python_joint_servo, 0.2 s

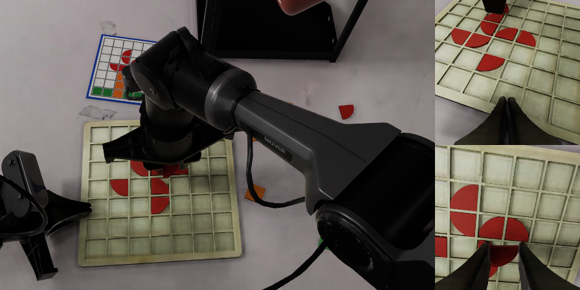R joints 44 124 -93 -2 62 34, 313 -10 46, 5 -3 -100, 20 -98 4, 23. L joints -5 119 -22 64 -59 -7, 251 111 15, 30 -78 -55, -93 -37 2, 0. Camera 5 -1 702, 45 -10 -89, -3 -99 10
right.servo_j([0.773, 2.158, -1.625, -0.034, 1.077, 0.591])
right.gripper.move(0.023)
left.servo_j([-0.094, 2.082, -0.385, 1.118, -1.026, -0.114])
left.gripper.move(0.000)

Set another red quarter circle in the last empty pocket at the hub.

right.servo_j([0.834, 2.230, -1.729, -0.052, 1.143, 0.744])
right.gripper.move(0.012)
left.servo_j([-0.096, 2.104, -0.375, 1.113, -0.926, -0.121])
